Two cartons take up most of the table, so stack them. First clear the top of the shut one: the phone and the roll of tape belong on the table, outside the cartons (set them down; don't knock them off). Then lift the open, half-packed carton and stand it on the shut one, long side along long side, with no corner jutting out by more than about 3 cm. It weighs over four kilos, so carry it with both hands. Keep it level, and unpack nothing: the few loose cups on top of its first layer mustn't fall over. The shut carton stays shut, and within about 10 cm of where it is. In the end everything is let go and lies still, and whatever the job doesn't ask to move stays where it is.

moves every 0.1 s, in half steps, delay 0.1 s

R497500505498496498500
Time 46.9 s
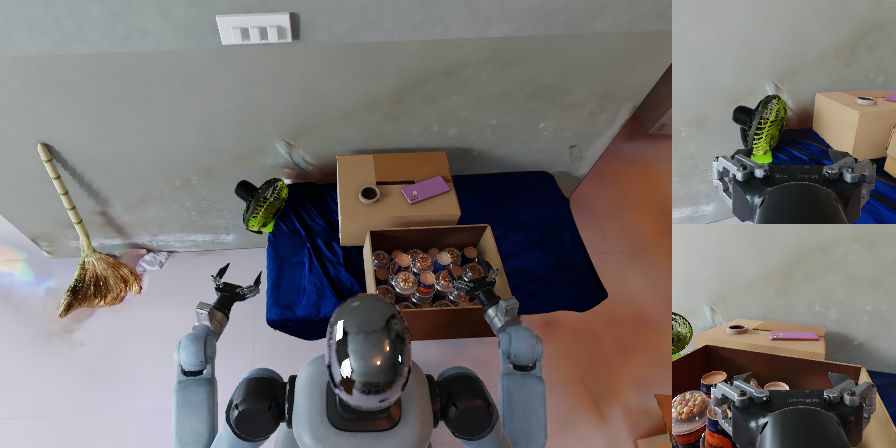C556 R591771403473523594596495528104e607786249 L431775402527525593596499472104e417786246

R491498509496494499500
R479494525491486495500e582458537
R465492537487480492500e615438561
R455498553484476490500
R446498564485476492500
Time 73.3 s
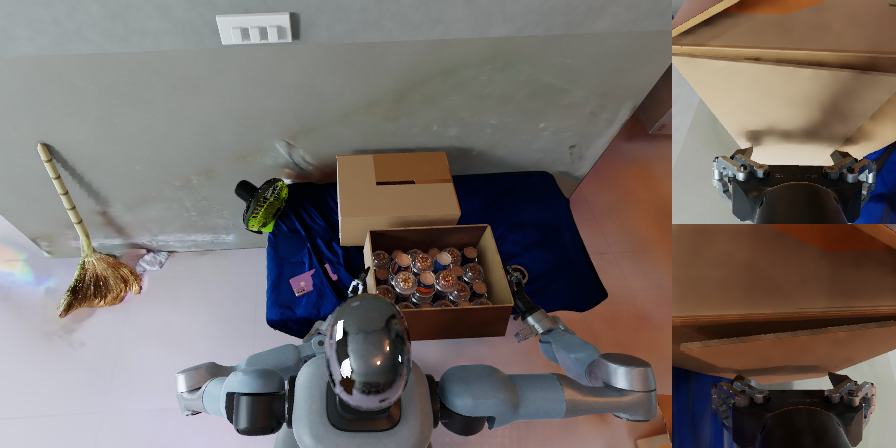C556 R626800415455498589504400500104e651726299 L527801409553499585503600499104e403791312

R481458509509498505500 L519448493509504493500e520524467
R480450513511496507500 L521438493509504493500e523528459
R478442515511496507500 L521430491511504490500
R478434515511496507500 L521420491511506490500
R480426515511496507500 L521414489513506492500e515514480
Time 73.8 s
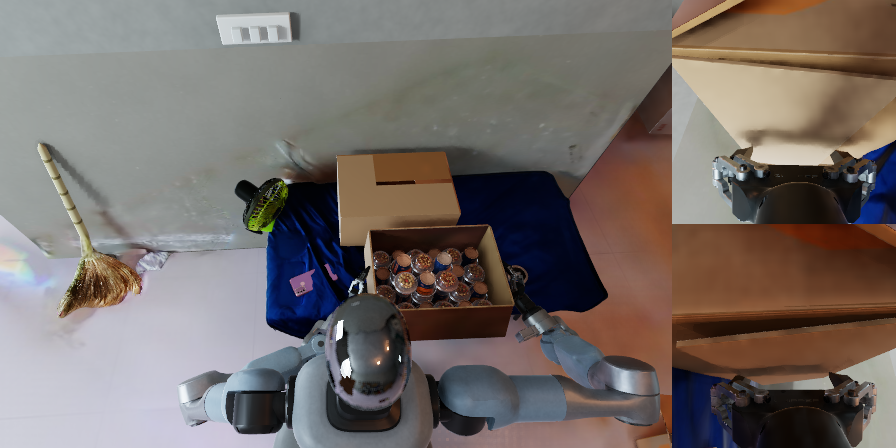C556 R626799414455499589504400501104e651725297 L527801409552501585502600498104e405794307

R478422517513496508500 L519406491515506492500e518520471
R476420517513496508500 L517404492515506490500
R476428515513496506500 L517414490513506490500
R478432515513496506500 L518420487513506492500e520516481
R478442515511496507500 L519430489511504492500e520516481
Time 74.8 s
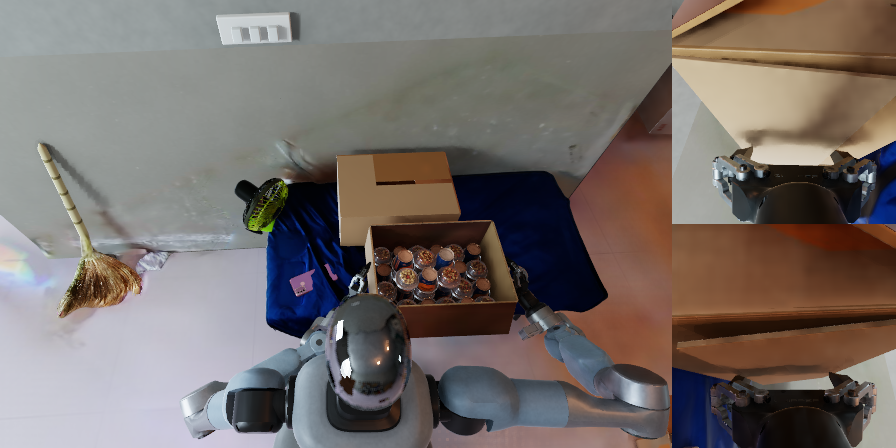C556 R626793414455499589503400501104e651723291 L527795409552500585503600498104e408797300

R478450515511496509500 L519436489513506492500
R476450515511496509500 L517436490513506492500
R476450515511496507500 L517436490513506492500
R476444515511496507500 L517430490513506492500
R476438513513494506500 L516426488513506492500
R472416514513494508500 L512404488513506492500e514510488
R470398514513494506500 L509388489513504492500e516512486
R465372513513494506500 L506360487515504490500
R461356513515494508500 L502346486515504492500
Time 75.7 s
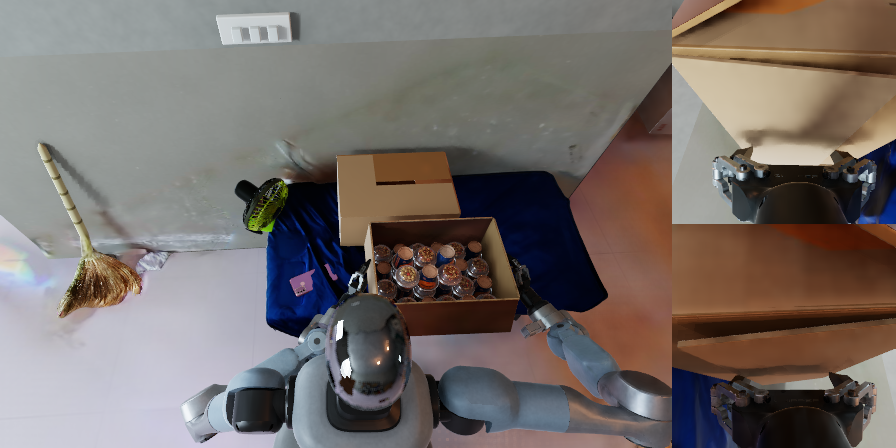C556 R626786414455500589503400502104e650721285 L526789409553501585502600497104e409798298

R459346510515494508500 L500336486515504492500e517510510
R457342510515494506500 L498336486515504492500e527516508
R458340506515494506500e485474452 L498338484515504492500
R456344506515494506500e486472459 L496340482515504494500
R453348513513492506500 L495344491515504492500e536516543
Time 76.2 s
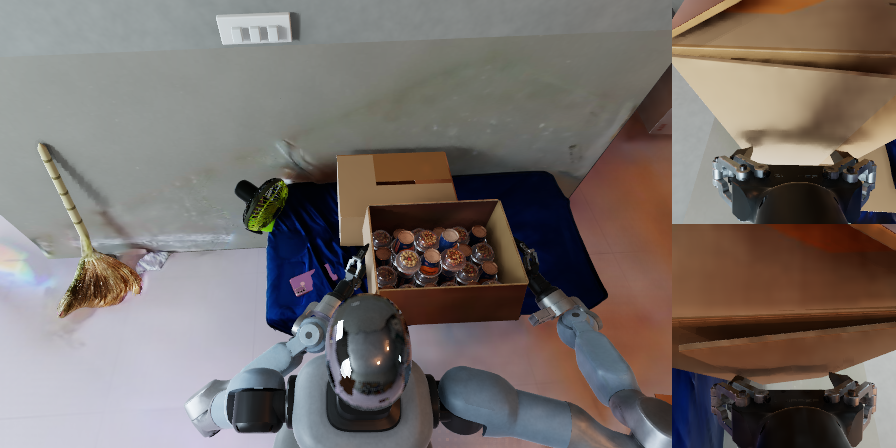C556 R623763414456500590503400501104e647716271 L524765409552502585502600497104e412800303

R452354521513492506500 L492352501515504492500e547518548
R449368539515492504500 L489372524515504494500
R447378556515492506500 L487384540515504494500
R447404566515492506500 L487410552516504496500
R449424568515492504500 L490430556514504496500
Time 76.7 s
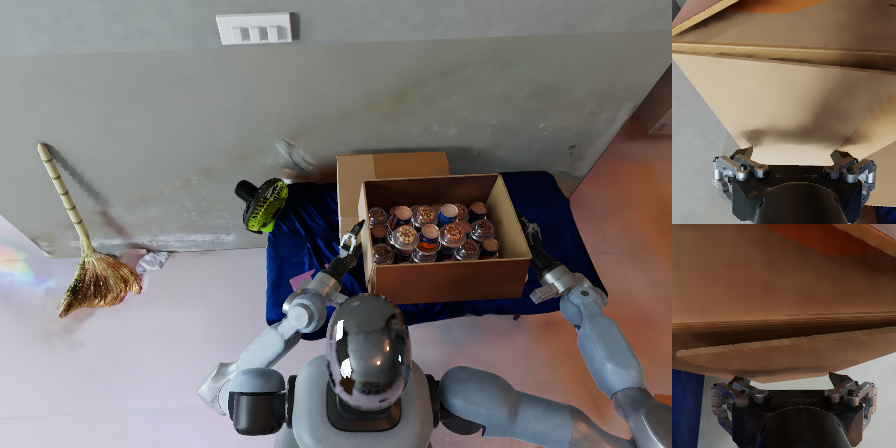C556 R619744424456499590504400501104e647715271 L520745417553500585503600498104e418801315

R455436557513492504500 L494444545511504494500e521498533
R455436557513492504500 L496448545511504494500e521500531
R454436563513492504500 L497448551513504494500
R456434559513492504500 L496448545513502494500
R455432557513492506500 L498444545514504496500
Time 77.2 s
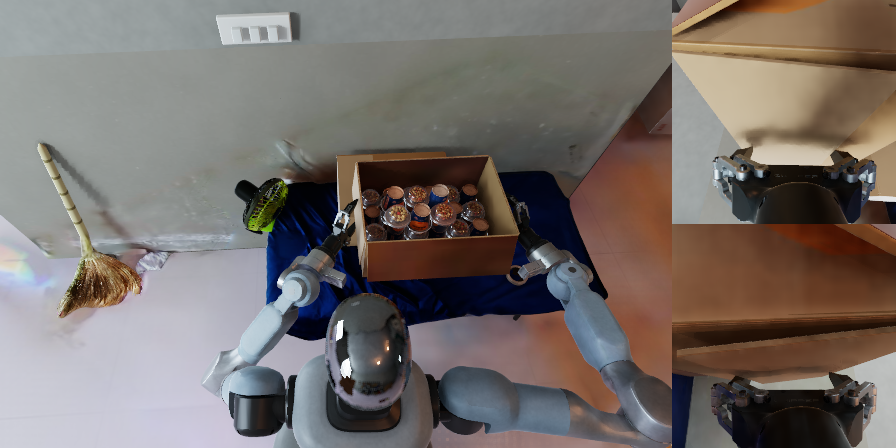C556 R614743440455499589504400501104e650721285 L515745434553500585503600498104e421800323

R456432563515494506500 L501442548514506496500
R456430559515494506500 L500442544513504494500
R456428559515492504500 L500444546513504494500
R458428564515492504500 L503444550513506494500
R458428558515492506500 L502440544513504494500
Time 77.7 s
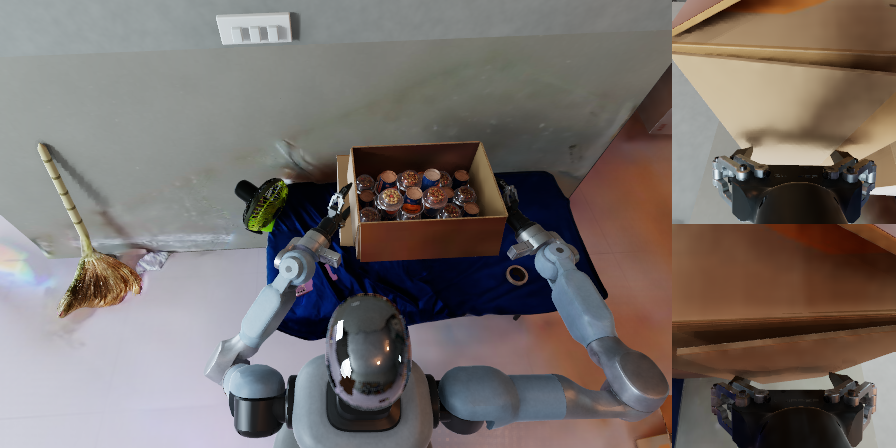C556 R611744456455499589504400501104e650726300 L512745449553500585503600498104e422797330

R455426557513494506500 L502438544513504494500
R456426563513494506500e487536564 L503438548513506494500
R458424558515492506500e486538562 L504436544513506494500
R457428556515492508500 L506434544515506494500
R460430560513494506500 L509440549513506494500
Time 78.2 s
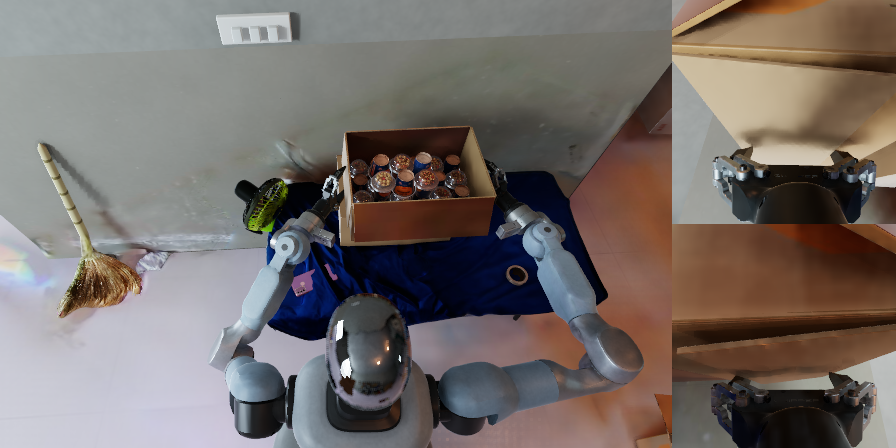C556 R607743472455498589504400500104e648733315 L508745465552500585503600498104e425794338

R459428556513494506500 L508440543513506494500
R459422556515494508500 L508432543513506494500
R458420562515494508500 L511428547513508494500
R459420556513494508500 L510428541513506494500
R459422556513492508500 L510432543515506494500
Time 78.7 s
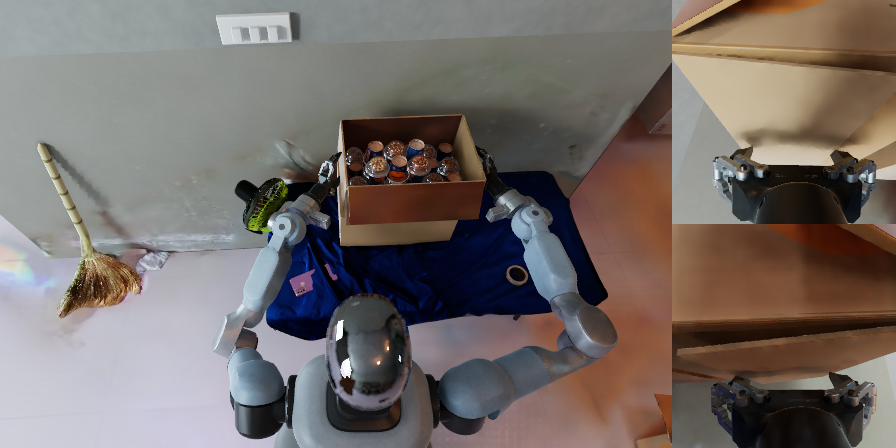C556 R603745488455499589504400501104e642738330 L504746481552501585502600498104e427789346

R460426560515492508500e457520571 L513434549515508494500
R463426539515494508500e470514549 L516434526513506494500
R467440521513494508500 L519444507513506492500
R470454516511494509500 L527458502513508492500
R471460512511494509500 L524462499513506494500
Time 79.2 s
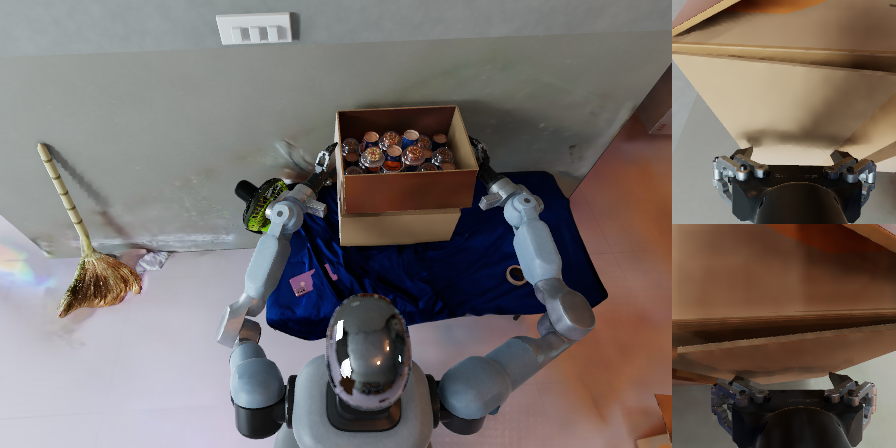C556 R601746499455498589504400500104e636742341 L502748492552500585503600498104e429786351

R470458502513494508500 L523458491513506494500e497492506
R475456497511494507500 L522456487511506494500e493492505
R477462497509494507500 L518460487510506497500
R479466497509494505500 L513460490510504497500
R480466499507496505500 L507462491510504497500
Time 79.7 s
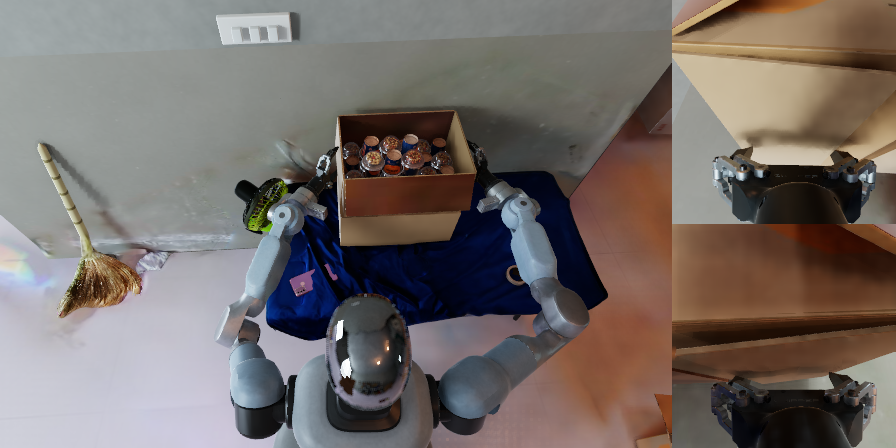C556 R601752500455499589504400501104e634744342 L503754493553500585503600498104e429786351

R482470499505496505500 L505466493508502497500
R482470499507496505500 L505466493506502497500
R484476498505496503500 L503472495506502497500
R486480498 L501476496506502497500
R488486498 L501480496
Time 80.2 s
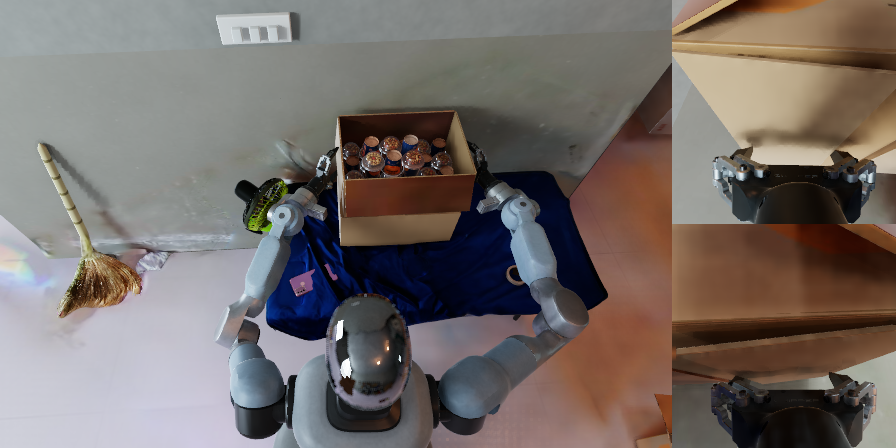C556 R601752500455498589504400500104e634744342 L503754493553500585503600499104e428786351

R490490499502498502500 L499486496
R492496499 L498490498502500498500
R490496499 L498490498
R490496499 L500490498
R490496499 L500490498
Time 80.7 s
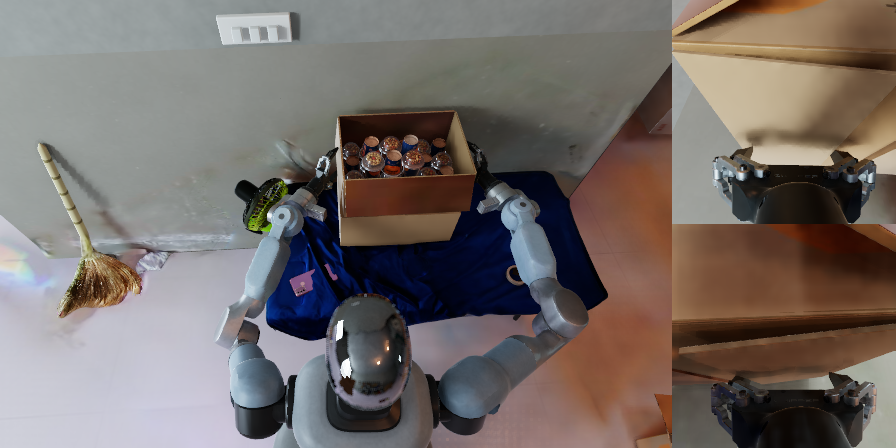C556 R601752500455497589505400499104e634744342 L503754492553498585504600500104e428786350

R490494499 L500490498
R490494499 L500490500
R492496499 L500490500
R492496499 L500490500
R490496499 L500490500
R490496499 L500490500
R492496499 L500492500
R492496499 L500492500
R490496499 L500492500
R490496499 L500492500
R492496499 L500492500
R492496499 L500492500
R490496499 L500494500
R490496499 L500494500
R492496499 L500494500
R492496499 L500494500
R490496499 L500494500
R490496499 L500494500
R492496499 L500494500
R492496499 L500494500
R490496499 L500496498
R490496499 L500496498
R492496499 L500496500
R494500499 L498500500
R494504499 L496504501
R502512498500498498500 L488512498
R510520497498500498500 L481522497500498500500
R532518481 L465520481
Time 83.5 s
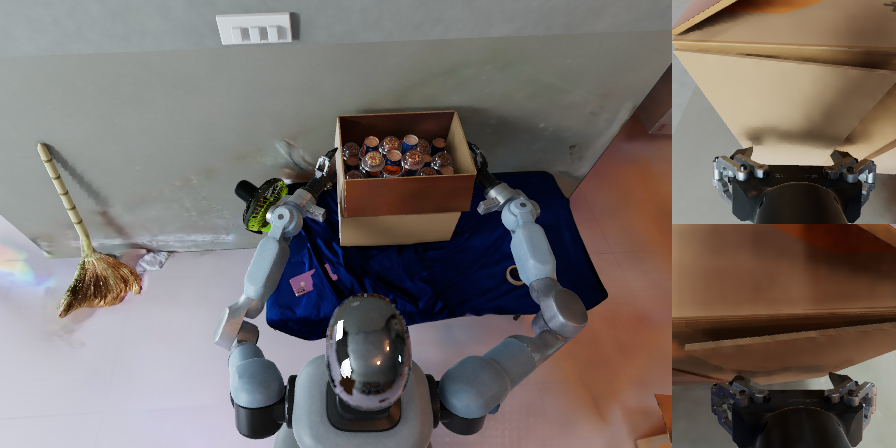C556 R601753499454497589505400499104e635744342 L502754492554497584504600501104e427787349

R550512469 L453520464
R569506446 L447522441
R571502432 L449526422494500503500
R557504432 L459532425495500505500
R542502438 L467534434495500505500
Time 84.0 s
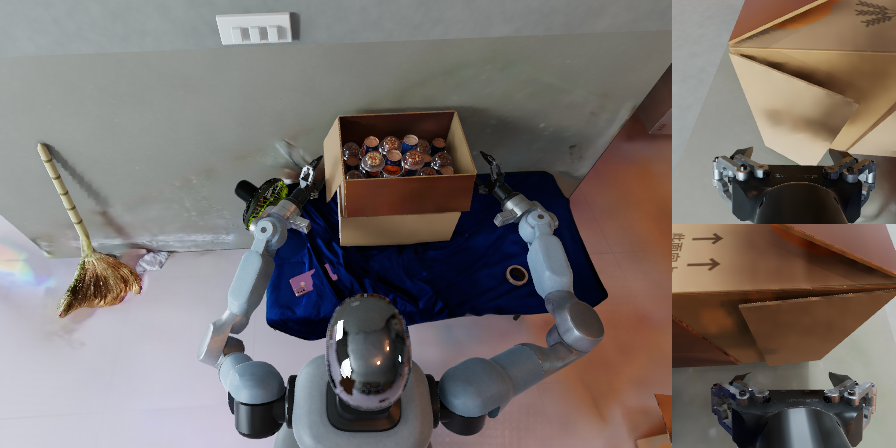C556 R614755488455498589504400500104e640743332 L489751480553495585505600503104e417789339

R522502457 L478540459492500503500
R515502476 L485540478492500503500
R505500489 L493540493492500503500
R503502495 L496540499492498503500
R506500497 L498540500492498503500
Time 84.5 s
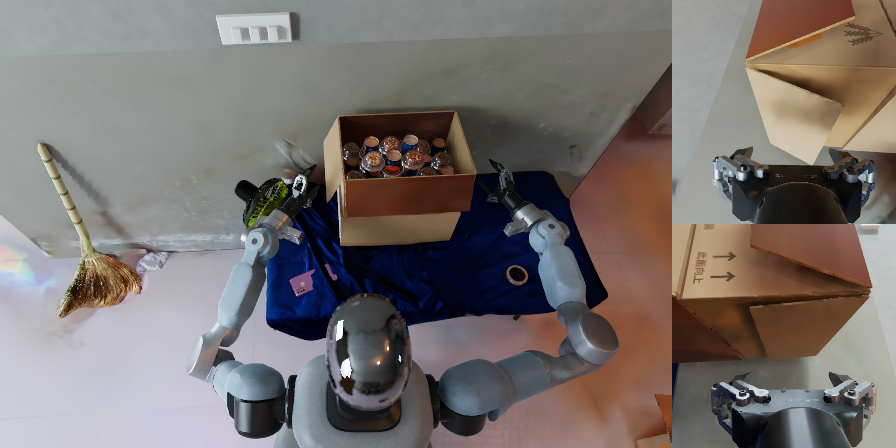C556 R618755481454498589505400500104e644740325 L486750472554494584505600504104e412790331

R506502497 L498540502492500503500
R506502497 L496542503492500503500
R508502499 L497542505492498503500
R508500499 L497540505492498503500
R506500499 L496540503492498503500
R506500497 L498540502492498503500
R506500497 L498540502492498503500
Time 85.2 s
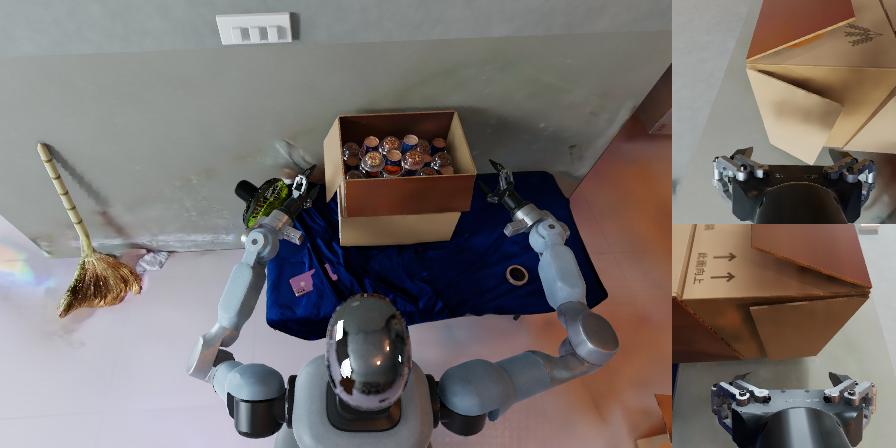C556 R618755481454498589505400500104e644740325 L486750471554494584505600504104e412791331

R506500499 L498540502493500505500
R506500499 L498542502493500505500
R506500499 L496542503492498503500
R506500499 L497542505492498503500
R506500499 L497540505492498503500
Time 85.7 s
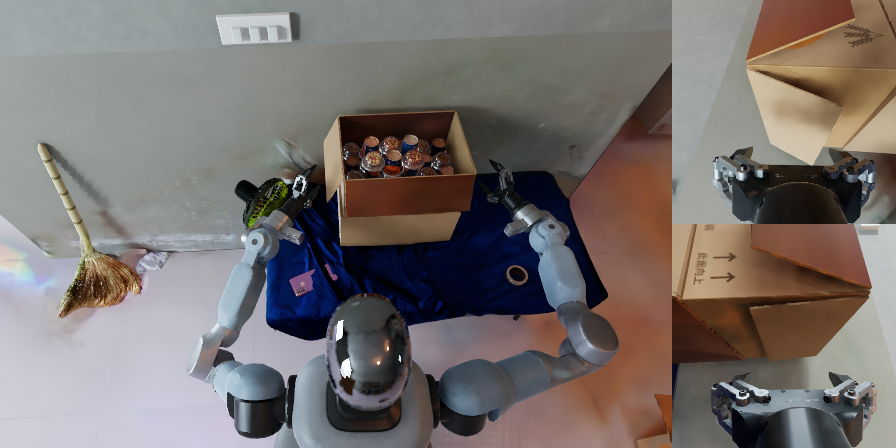C556 R618755480454498589505400500104e644740325 L486750471554494584505600504104e412791331

R506500499 L498540502492498503500
R506500499 L498540502492500503500
R504502499 L498540502493500505500
L497540505492498503500
L497542505490498503500
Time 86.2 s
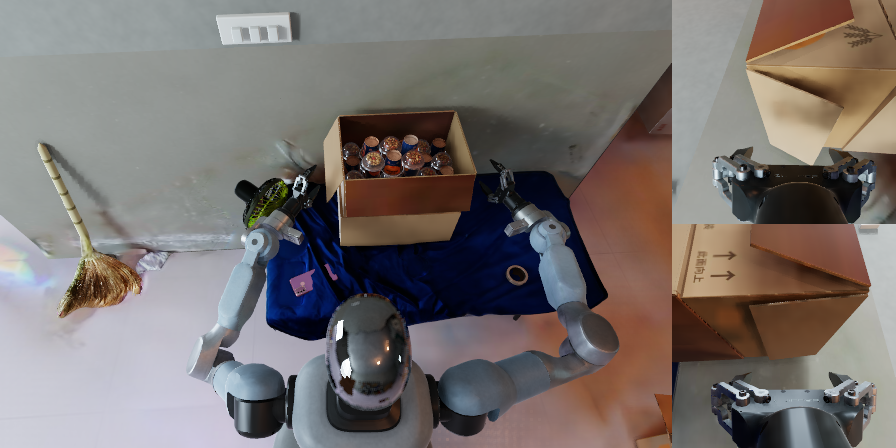C556 R619755480454498589505400500104e644740325 L486751471554494584505600504104e412791331

L498542502492498503500
L498538502492500503500
L498538502492500503500
L498540502492498503500
L497540505492498503500
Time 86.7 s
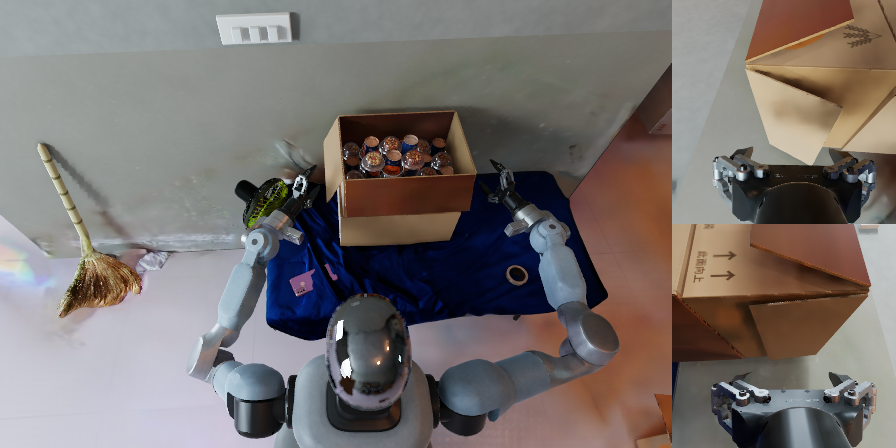C556 R619755480454498589505400500104e644740325 L486751471554494584505600503104e412791331

L499538504493500505500
L498540502493500505500
L496540503492498503500
L496540503492498503500
L498540502492498503500
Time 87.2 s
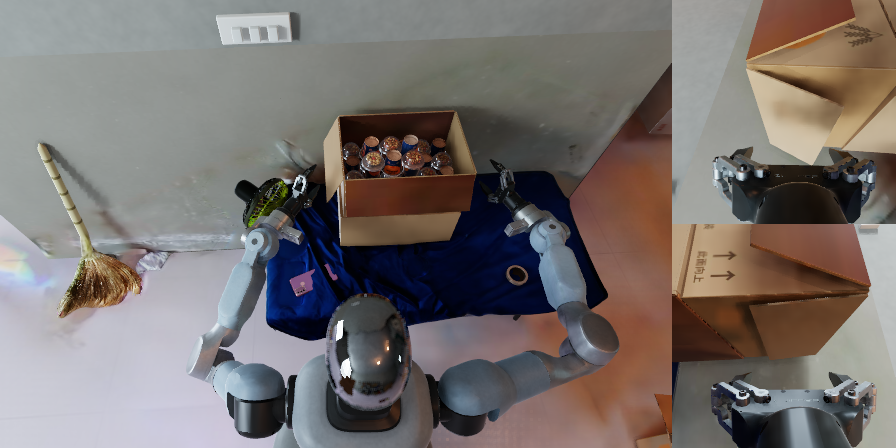C556 R619755480454498589505400500104e644740325 L486750471554494584505600503104e412790331

L498540502492500503500
L498542502492500503500
L497542505492498503500
L497540505492498503500
L496542503492498503500
L498542502492498503500
L498542502492500503500
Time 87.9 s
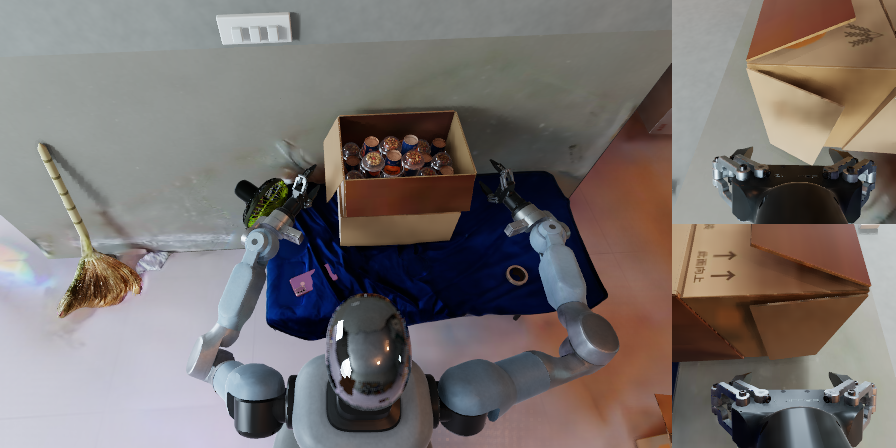C556 R619755480454498589505400500104e644740325 L486751471553494584505600503104e412790331

L498540502493500505500
L497540505492498503500
L497540505492498503500
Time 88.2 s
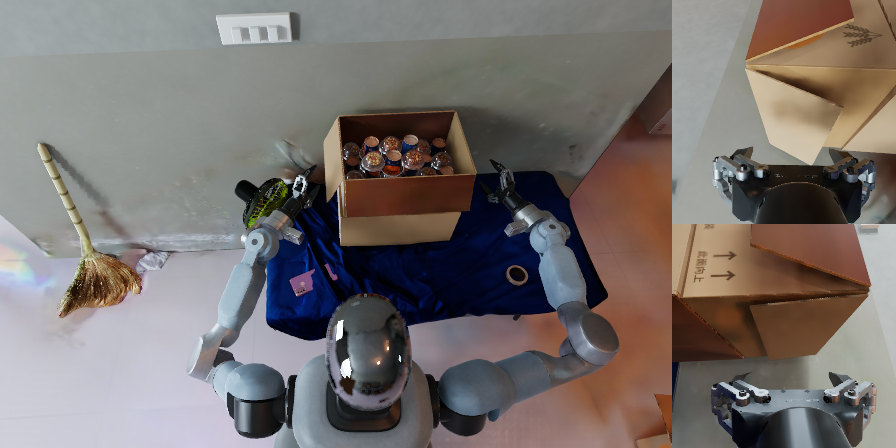C556 R619755480454498589505400500104e644740325 L486751471554494584505600503104e412791331

done
